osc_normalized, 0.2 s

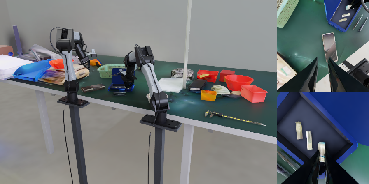R 357 105 27, 14 29 -95, 90 -43 0, 14. L 269 390 165, 27 -24 -93, -64 -77 1, 28. Camera -938 -675 559, 83 44 -36, 46 -89 -1

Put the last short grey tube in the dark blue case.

[0.001, 0.001, -0.004, -0.008, 0.002, -0.002, 1.00, 0.000, 0.000, 0.000, 0.000, 0.000, 0.000, 0.44]
